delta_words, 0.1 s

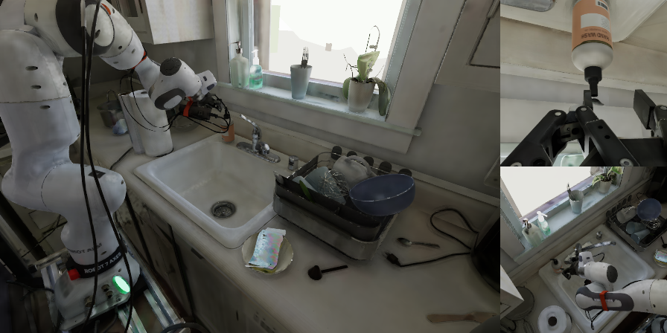R -161 380 1064, 28 66 70, -93 0 37, 47. Camera 589, 0 55 84, 100 1 0

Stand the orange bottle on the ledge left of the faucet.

done
